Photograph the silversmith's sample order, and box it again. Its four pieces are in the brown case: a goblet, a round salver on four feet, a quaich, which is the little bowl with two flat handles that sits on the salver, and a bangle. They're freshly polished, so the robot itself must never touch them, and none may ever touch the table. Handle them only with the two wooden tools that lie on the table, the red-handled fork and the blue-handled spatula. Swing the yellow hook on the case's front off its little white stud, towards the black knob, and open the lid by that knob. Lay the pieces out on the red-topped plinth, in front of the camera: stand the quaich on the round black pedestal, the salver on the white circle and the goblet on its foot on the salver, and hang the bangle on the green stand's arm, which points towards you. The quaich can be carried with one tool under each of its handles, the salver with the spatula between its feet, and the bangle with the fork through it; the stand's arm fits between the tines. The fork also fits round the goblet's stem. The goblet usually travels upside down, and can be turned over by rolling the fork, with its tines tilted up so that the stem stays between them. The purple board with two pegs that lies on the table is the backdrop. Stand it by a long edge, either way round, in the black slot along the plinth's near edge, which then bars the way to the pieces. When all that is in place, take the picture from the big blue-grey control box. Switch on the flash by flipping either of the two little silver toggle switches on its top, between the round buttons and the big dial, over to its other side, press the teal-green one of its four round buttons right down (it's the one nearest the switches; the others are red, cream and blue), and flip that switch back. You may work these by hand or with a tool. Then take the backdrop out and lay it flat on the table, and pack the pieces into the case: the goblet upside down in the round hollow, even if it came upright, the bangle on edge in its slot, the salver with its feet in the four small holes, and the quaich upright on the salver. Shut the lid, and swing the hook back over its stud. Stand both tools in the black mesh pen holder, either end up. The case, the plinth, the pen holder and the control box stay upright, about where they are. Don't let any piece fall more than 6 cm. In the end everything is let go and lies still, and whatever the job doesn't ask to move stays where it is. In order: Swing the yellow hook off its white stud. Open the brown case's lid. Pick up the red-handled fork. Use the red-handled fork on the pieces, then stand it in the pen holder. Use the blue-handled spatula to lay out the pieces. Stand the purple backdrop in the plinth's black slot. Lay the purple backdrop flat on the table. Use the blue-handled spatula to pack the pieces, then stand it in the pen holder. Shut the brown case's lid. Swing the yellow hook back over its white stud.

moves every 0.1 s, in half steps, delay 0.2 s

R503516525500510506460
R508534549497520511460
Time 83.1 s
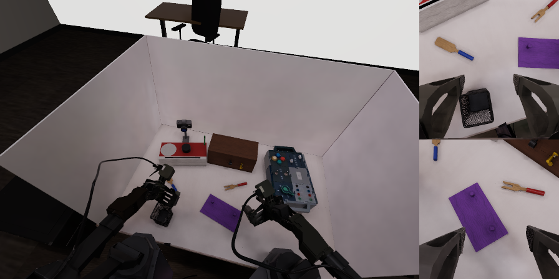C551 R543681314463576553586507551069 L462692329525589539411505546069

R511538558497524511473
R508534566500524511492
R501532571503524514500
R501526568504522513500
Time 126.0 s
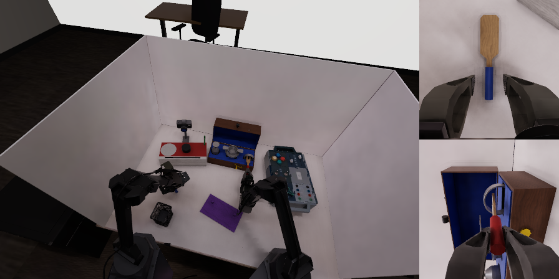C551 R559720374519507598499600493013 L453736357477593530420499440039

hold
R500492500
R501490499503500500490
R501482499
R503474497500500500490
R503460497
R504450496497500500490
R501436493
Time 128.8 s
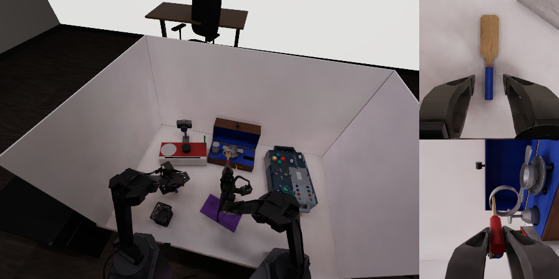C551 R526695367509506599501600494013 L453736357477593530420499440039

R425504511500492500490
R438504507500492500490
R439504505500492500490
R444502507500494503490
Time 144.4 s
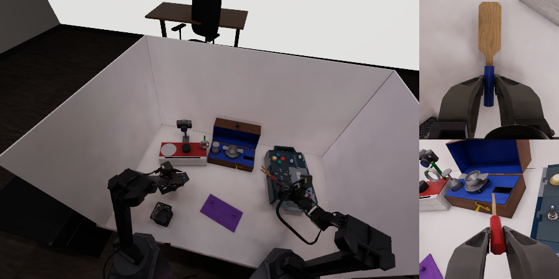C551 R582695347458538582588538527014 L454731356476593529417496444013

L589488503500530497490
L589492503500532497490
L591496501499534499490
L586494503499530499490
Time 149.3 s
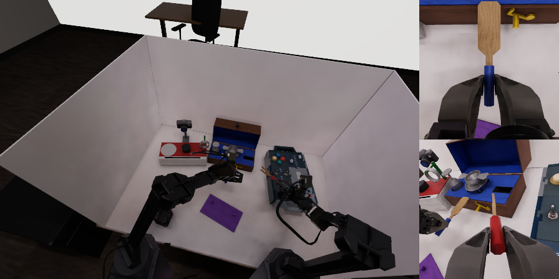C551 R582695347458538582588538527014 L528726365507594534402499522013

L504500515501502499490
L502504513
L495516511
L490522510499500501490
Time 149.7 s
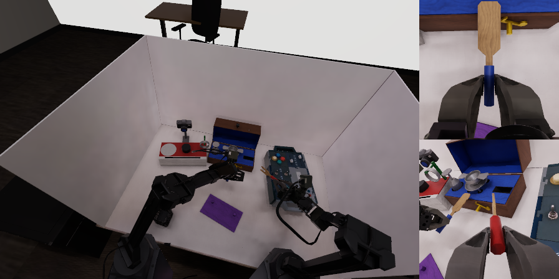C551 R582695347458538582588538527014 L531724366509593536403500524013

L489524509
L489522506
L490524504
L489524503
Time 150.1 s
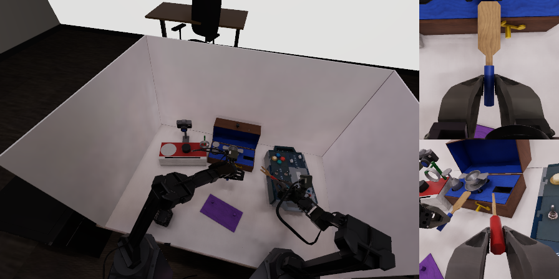C551 R582695347458538582588538527014 L531724368510593536403501525013

L490524502
L490524502
L492516503
L496512501
L499504501
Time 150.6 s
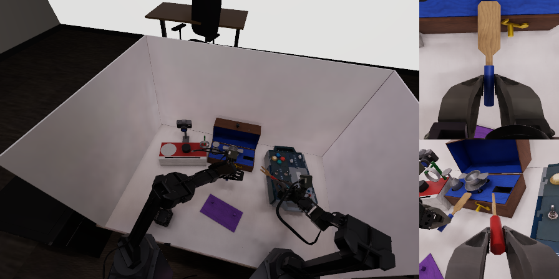C551 R582695347458538582588538527014 L530726368509593535403500524013

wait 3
L499502499
L499504499
L499504513499500501490
L498506525
L501502534
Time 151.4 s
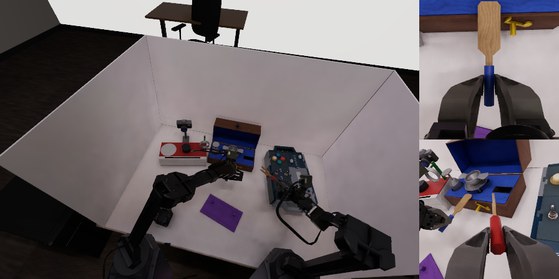C551 R582695347458538582588538527014 L530727368509593535403500525013

L502502535499498501490
L505500535
L508500535
L509500534
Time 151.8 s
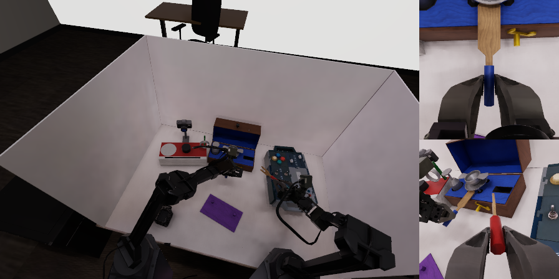C551 R582695347458538582588538527014 L530728374508594534403499525013

L508500535
L508500532
L506500531
L505498524
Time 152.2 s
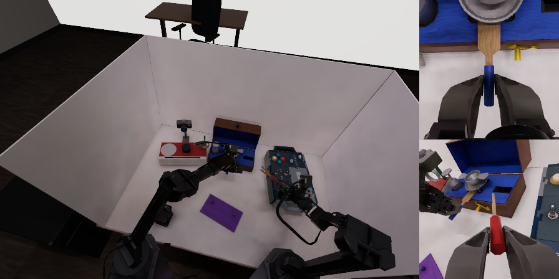C551 R582695347458538582588538527014 L531729380508594534403499525013

L506494520
L507492515
L507494515
L510492515503500497490
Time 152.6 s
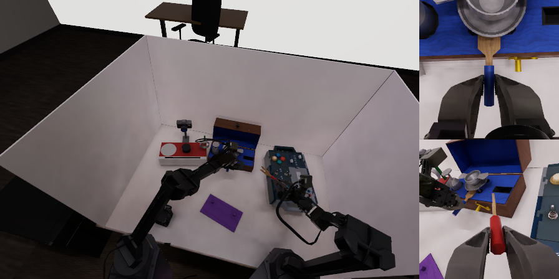C551 R582695347458538582588538527014 L532729384508594534403499524013

L510490515
L506490514
L503492508
L501494504
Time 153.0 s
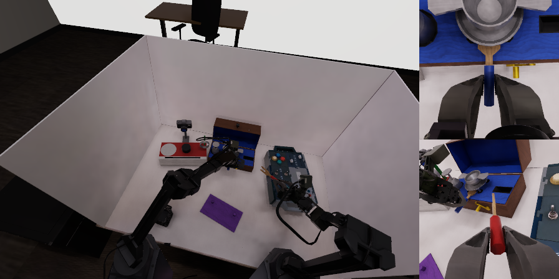C551 R582695347458538582588538527014 L534728386508593535403500525013

L501494501
L501496501
L501494501
L501496501
L501496501
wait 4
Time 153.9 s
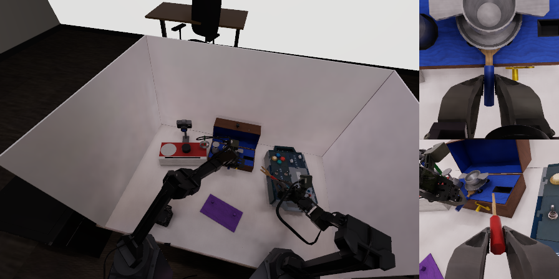C551 R582695347458538582588538527014 L534728387509593535403500525013

hold
L500492500
L499486499501500499490
L500478500
L499474499
L499468499
L497460500
L499452501
L502436507503502497490
L504442507
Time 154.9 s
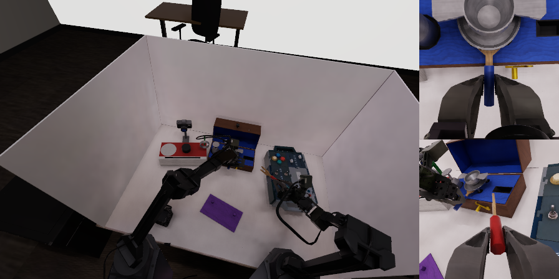C551 R582695347458538582588538527014 L533725386508594534403499525013

L504448507504500496490
L503462506
L504466507
L504468507504500496490
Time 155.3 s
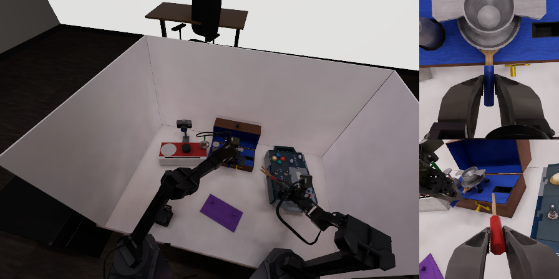C551 R582695347458538582588538527014 L533722386508594533403499525013

L504466507504500496490
L504474507
L503484503
L500494500
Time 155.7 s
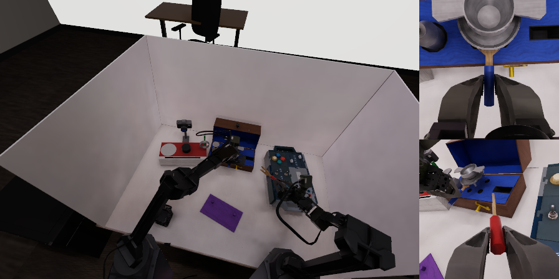C551 R582695347458538582588538527014 L534719387509594534403500525013

hold
hold
hold
hold
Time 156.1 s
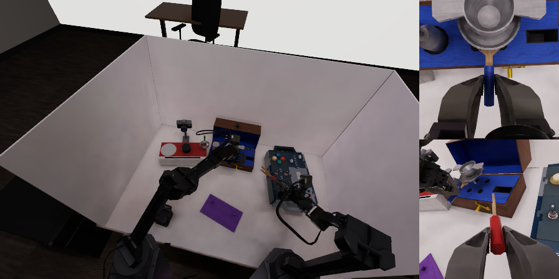C551 R582695347458538582588538527014 L534717387510593535403500525013

L494504472501498499490
L491504446
L485502430501496499490
L486504420500496500490
L483506417500496503490
L480506420500496503490
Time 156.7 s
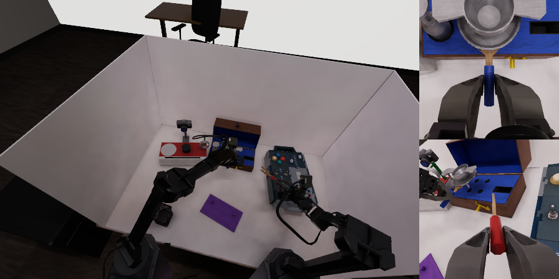C551 R582695347458538582588538527014 L530716379510592537402502522013

L466504426501494501490
L454508430500492503490
L435508446500492503490
L424512457499492504490
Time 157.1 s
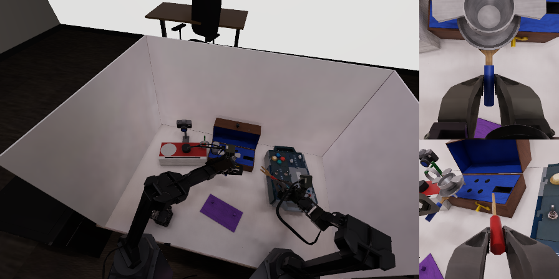C551 R582695347458538582588538527014 L525714367509592539401502517013

R496508496499500501490 L418516473499492504490
R493518490494500503490 L411516489497490503490
R493518490494498503490 L433520497497492503490
R463512498499496504490 L438522495496492504490
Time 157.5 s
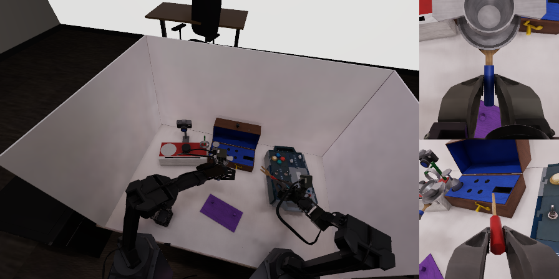C551 R582696347458538582588539527014 L513712362507591540401502512013

R435506504502496507490 L436524491496494504490
R428506505502494507490 L445520491496494504490
R425506505503494506490 L432522495496492504490
R424508507503496506490 L424522493497492506490
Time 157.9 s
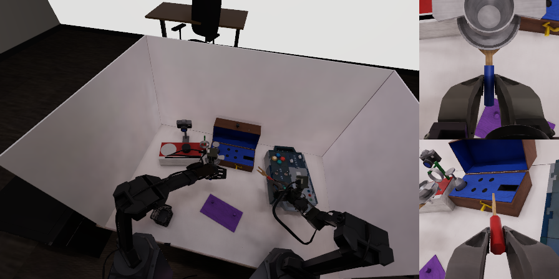C551 R575697348455536582586542529014 L504711363506591541400503508013

R438506504501496504490 L440524492496494504490
R435508504501494504490 L438524492494494506490
R429508507501496504490 L432526490494494506490
R438508501500494503490 L443524490494496506490
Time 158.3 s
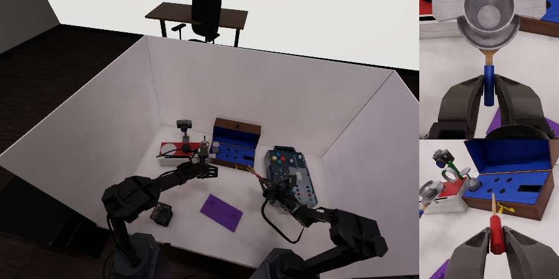C551 R565697349453533582585543531014 L495711364504591541400503504013

R434504505503494503490 L439526491494496506490
R434502514506496500490 L432526490494496506490
R439498514506496500490 L440526490493494504490
R434498514507494498490 L436526488493492504490
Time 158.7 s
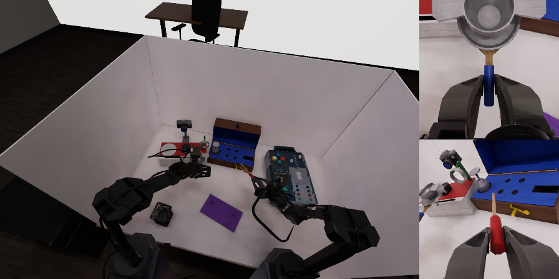C551 R554698351451531582583544533014 L484711364503591542400502502013

R430500515507496498490 L432526490494494503490
R438500509506496500490 L445528488494496503490
R432502510 L443528490493494504490
R431500517506498500490 L443528487493494504490
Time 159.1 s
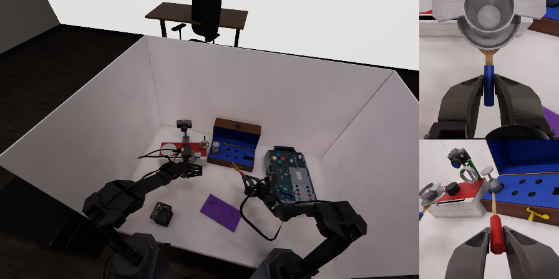C551 R544698353450529582583543536014 L475710365501591542400503498013

R422502514507496498490 L443528487493494504490
R417504514506496500490 L439528488493494504490
R417504517506496503490 L440528487492494503490
R415506518506494503490 L440530487492492503490
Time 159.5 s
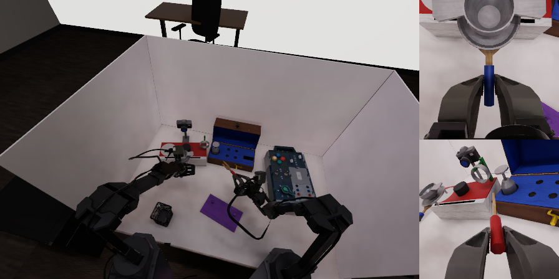C551 R533699355449527582583542537014 L466710365500590543400502495013

R415506518507494504490 L443530498492492503490
R414508520506492506490 L445534505490494504490
R414508520504492507490 L446534509489494503490
R414510520503490508490 L454536519490494502490
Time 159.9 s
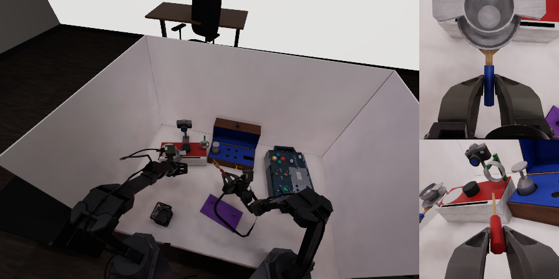C551 R518701359447524581581544540014 L455710366497591542400501491013

R414512523504488510490 L461538529490494502490
R417512523504488513490 L465536533490496502490
R416502527506488514490 L475536534490498502490
R416490530509486514490 L484536534490498502490
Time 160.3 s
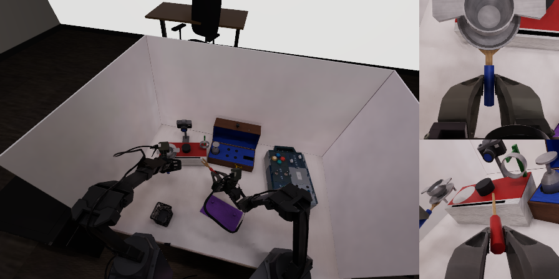C551 R505705363442520579576547544014 L448710372496591542401501489013

R420486528509486514490 L489538531490498502490
R445484519509490511490 L493538518490500502490
R468486505506492506490 L492538523492500500490
R480486497504494501490 L490538524492500500490
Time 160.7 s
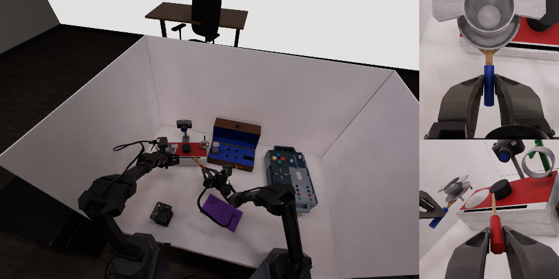C551 R495706368437514577571551549014 L446711378495591541401500488013

R483484497504496501490 L489538526490498502490
R487486499 L493534521492498500490
R487486499 L496534516492498500490
R487490496 L497534514494500500490
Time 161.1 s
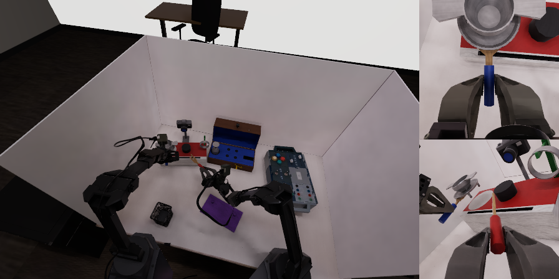C551 R493706369436512576569552550014 L445712384495591541401500489013

R493492496 L497534511493500502490
R496490499 L499534510492500500490
R499492501 L497534509493498499490
R499492501 L496534507493498499490
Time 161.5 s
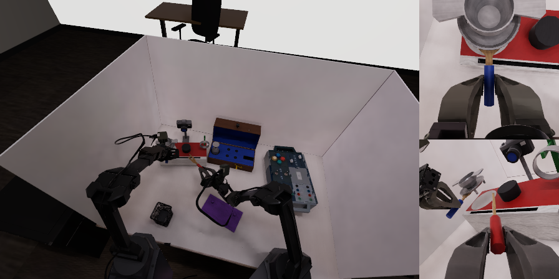C551 R491705368435512575569551551014 L445712387496591541401500489013

R500496500 L496534501493498502490
R500496500 L499534499493500502490
R500496500 L500534494492500500490
R500496500 L501536493492500500490
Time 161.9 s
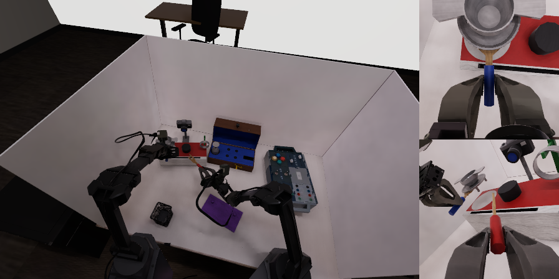C551 R491705368435512575569551551014 L444711390496591542401500489013

L500534494492498500490
L498536493492498500490
L498526493494500500490
L499514496
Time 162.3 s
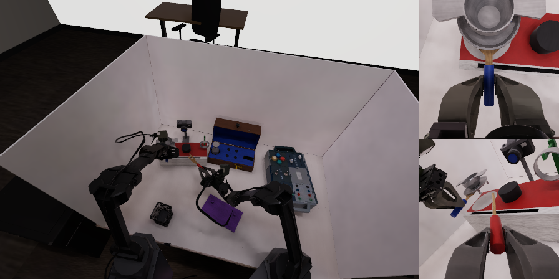C551 R491704368435511575569551552014 L444713389496591540401500489013

L500506500
L499506499
hold
hold
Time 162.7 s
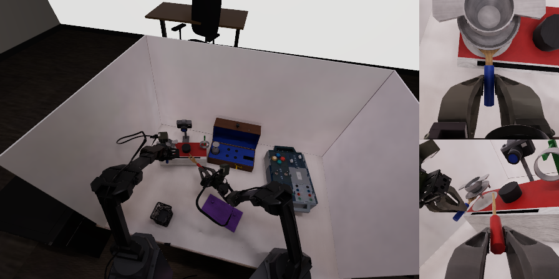C551 R491704368435511575569551552014 L444716389496592538401500488013

hold
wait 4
L501508499497500500490
L501514499
L500518500496500501490
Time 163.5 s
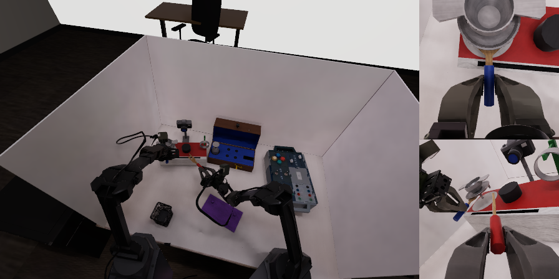C551 R491704368435511575569551552014 L444716389496592538401500488013

L500518503
L500516500
L500514500499500499490
L500512497
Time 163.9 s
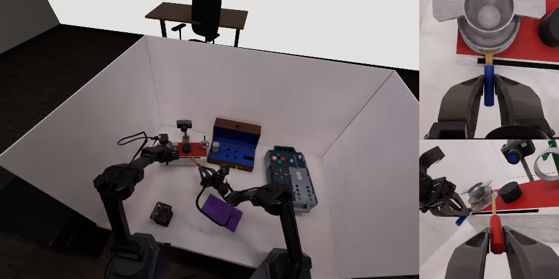C551 R491704368435511575569551552014 L444719388495593536401499489013

L497512494497498500490
L499510499
L497510503500498500490
L499506504
